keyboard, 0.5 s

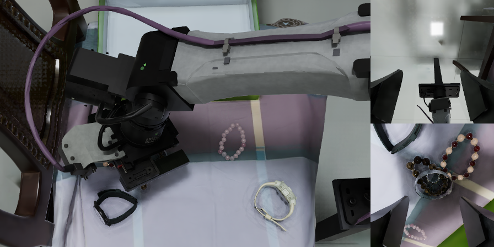R -52 656 205, -24 95 -19, -51 4 86, 74. L -500 398 366, -1 89 45, 100 -2 5, 87. Camera 698, 0 93 36, 100 0 0

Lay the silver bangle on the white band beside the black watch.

R> f1
